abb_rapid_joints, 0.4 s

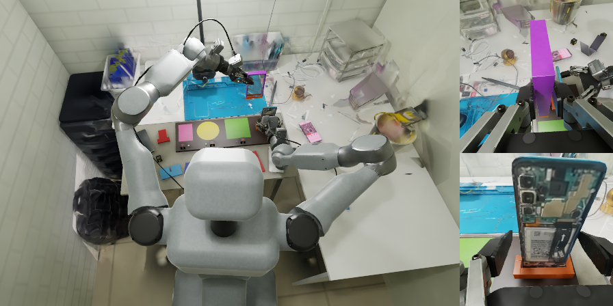R joints -139 -42 70 111 100 27 43, 629 -176 95, 92 14 -37, 15 -99 1, 83. L joints 130 73 -90 -50 -91 16 59, 668 -82 296, 12 -78 -61, -99 -15 0, 18. Camera -187 -14 1140, 50 1 -87, 4 -100 1
T_ROB_R: MoveAbsJ [-138.6,-42.0,70.1,111.3,100.3,27.4,42.9], vmax, fine, tool0;
T_ROB_R: g_MoveTo 82.6;
T_ROB_L: MoveAbsJ [130.2,73.2,-89.7,-50.3,-90.7,15.7,58.6], vmax, fine, tool0;
T_ROB_L: g_MoveTo 18.0;

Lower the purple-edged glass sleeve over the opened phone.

T_ROB_R: MoveAbsJ [-138.1,-41.3,69.5,112.7,99.5,27.6,43.7], vmax, fine, tool0;
T_ROB_R: g_MoveTo 88.0;
T_ROB_L: MoveAbsJ [129.9,73.3,-90.0,-51.8,-91.1,16.1,56.9], vmax, fine, tool0;
T_ROB_L: g_MoveTo 0.0;
